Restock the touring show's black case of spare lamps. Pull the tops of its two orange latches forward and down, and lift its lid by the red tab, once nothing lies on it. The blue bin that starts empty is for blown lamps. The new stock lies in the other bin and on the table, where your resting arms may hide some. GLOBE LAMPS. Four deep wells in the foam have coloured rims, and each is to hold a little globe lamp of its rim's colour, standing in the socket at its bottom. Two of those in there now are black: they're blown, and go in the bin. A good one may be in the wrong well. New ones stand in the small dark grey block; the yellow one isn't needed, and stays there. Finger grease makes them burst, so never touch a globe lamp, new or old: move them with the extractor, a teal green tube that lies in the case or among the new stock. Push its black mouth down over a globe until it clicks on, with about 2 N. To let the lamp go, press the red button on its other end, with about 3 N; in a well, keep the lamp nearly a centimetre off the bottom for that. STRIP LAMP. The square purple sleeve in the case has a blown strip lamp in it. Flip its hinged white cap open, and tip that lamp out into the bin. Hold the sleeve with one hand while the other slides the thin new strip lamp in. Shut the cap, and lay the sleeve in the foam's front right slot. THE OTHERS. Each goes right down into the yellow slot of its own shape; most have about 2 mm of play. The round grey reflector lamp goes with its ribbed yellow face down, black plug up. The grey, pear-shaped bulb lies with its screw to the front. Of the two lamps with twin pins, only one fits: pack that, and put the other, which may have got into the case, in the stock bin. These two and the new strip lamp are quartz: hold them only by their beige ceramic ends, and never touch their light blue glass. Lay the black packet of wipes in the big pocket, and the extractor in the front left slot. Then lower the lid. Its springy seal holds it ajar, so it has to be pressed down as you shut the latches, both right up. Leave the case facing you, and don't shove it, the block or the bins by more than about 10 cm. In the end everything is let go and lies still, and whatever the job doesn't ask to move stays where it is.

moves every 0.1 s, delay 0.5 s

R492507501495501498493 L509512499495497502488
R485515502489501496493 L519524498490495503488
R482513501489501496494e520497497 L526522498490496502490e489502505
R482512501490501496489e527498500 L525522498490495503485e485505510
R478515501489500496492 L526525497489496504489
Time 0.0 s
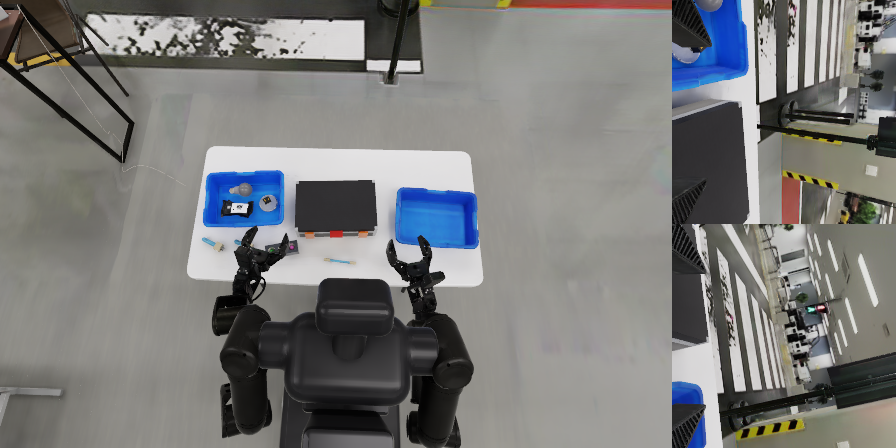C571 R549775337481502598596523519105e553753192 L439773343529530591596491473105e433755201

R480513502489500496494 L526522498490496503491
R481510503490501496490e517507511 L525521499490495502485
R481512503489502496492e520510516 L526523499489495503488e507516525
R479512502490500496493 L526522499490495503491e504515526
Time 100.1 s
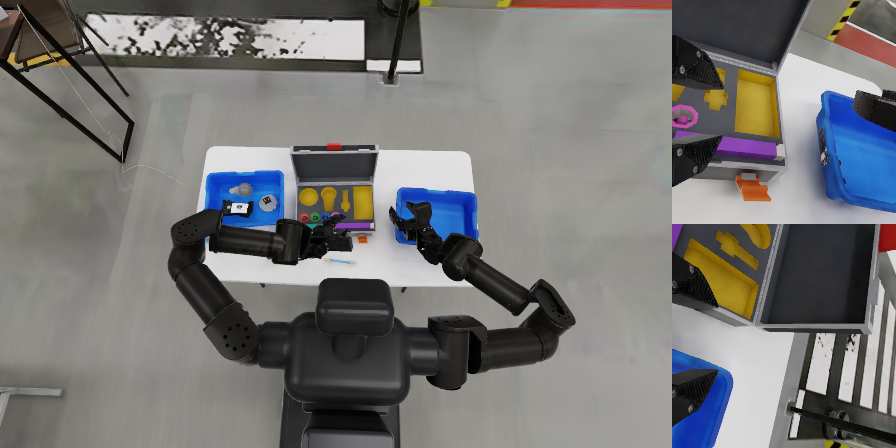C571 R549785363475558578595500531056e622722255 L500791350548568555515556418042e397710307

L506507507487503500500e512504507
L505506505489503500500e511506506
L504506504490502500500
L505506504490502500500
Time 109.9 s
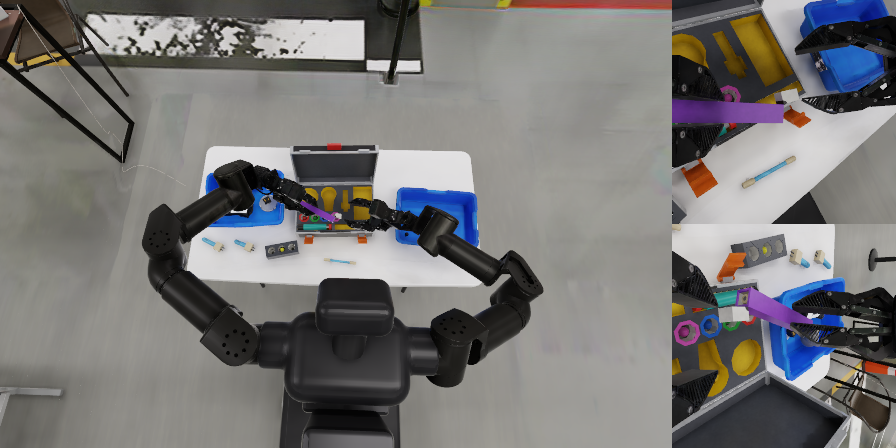C571 R501780355424555535530481594057e610729276 L473777357556582488453519414020e388701300

hold
R513502494499499498500 L512503502504500498490
R527503487499499496500 L524506504509500495490
R534504485498500496500 L530508500510501494490
R520502488 L519505498506501496490
R520505490498499495494 L519504499506501496490
R526509487496498491494 L525505503509501495490
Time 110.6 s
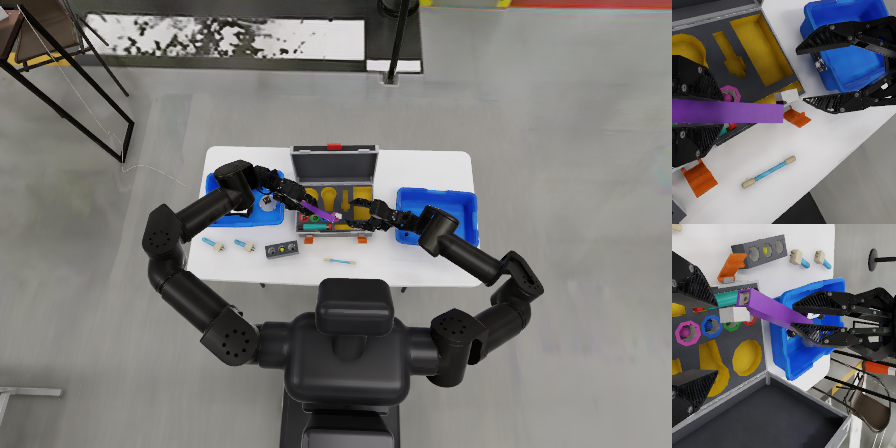C571 R502780355424555534529482594057e611729275 L473777358556582489454521414020e388701300

R534511488495499489495 L530507500510501494490
R521506493497499493500 L519505498506501496490e502511500
R521506492497499493494 L518506499506501497490e503512500
R527509488495499491495 L525505502509500495490
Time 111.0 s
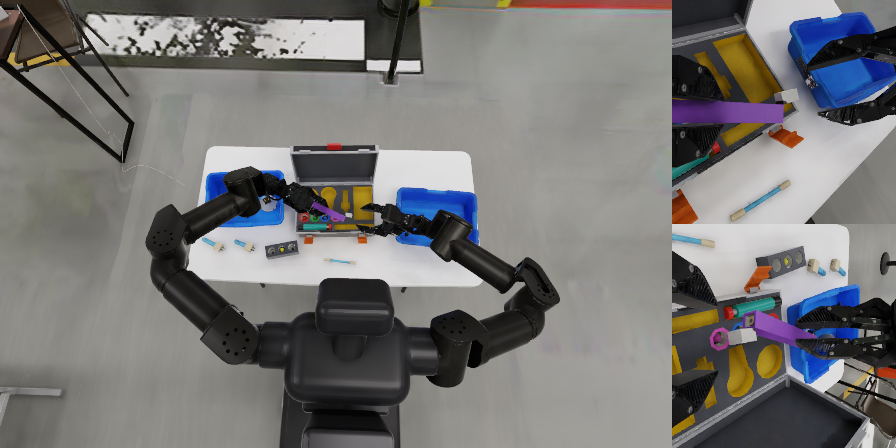C571 R513781350427560532528483595056e617723269 L483779359562579499455534417020e389703300

R534511488495499489500 L531507500510501494490
R521507493497499493500 L519505499506501496490
R521507492497499493495 L519506499506501496490
R528509488496498491495 L524506502509500495490
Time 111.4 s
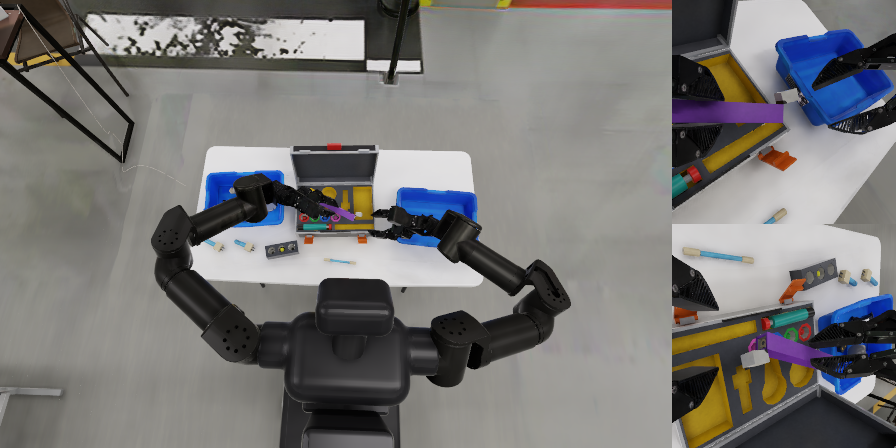C571 R523785345434570527524485596051e620718267 L492782360566574508457546422021e390706301

R534510487495499489500 L529509499510501494490
R521507492497500493500 L519506498506501496490
R521506492497499494494 L518507499506501497490
R528509489495498491495 L523506504509500495490
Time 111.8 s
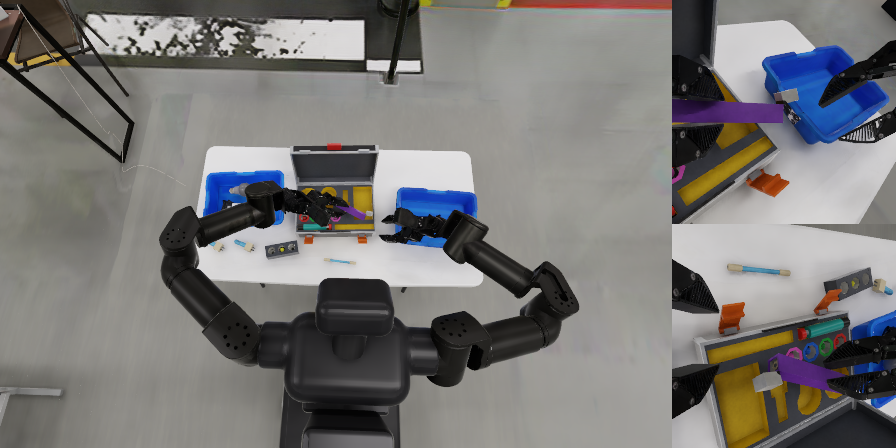C571 R534789341443579521521489597046e622714265 L501783361571568516461558429021e392710303

R534511488495499489500 L528509500509501494490e514522502
R522507493497500493500 L517508499506500497490e509517500
R522507491496499493495 L518506501506499496490
R528509489495498491495 L525504503509500494490
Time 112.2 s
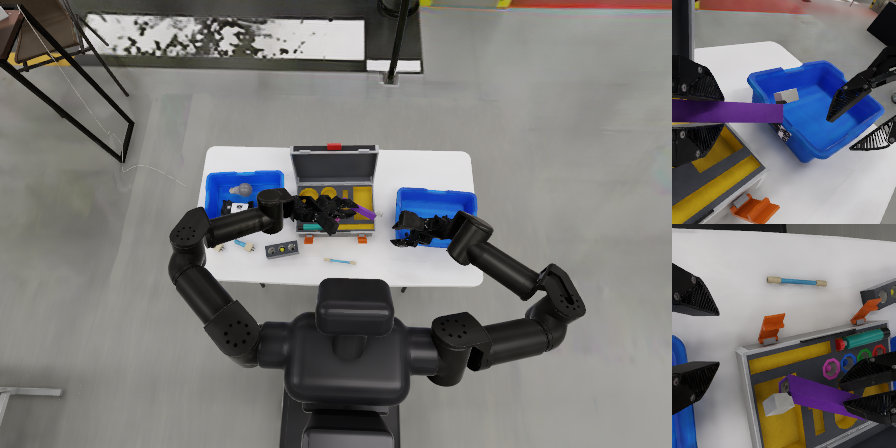C571 R544792336452586516518492598042e623711263 L511786362576561524465569437021e396715304

R534511487495499490500 L530508500510501494490
R523507492497500493500 L517508501506500497490
R509503498499501497500 L520508501507501496490
L528508505511500494490
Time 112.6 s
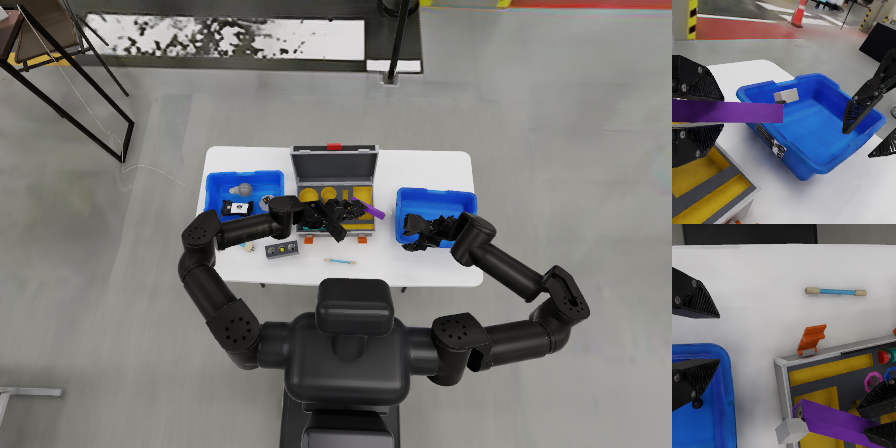C571 R555795332462592509515496599037e624710261 L519788363579553530469578446021e401721306

L529510499510501495490
L528511500510501495490e525523498
L530510504512500494490e530525496
L528509502509500494490
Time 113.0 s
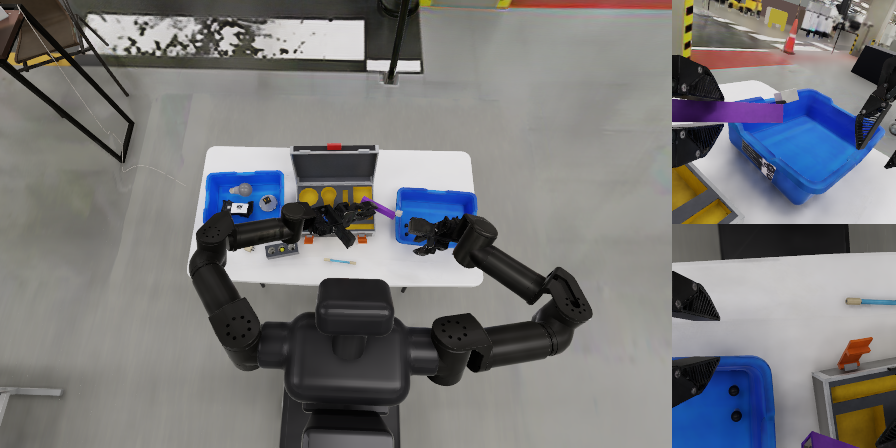C571 R565799328472596504514500599033e624708260 L529790364583542536475586456021e407726307

L527510501511500498490
L528511503515500501490
L522511496513501508490
L510510497511500514490
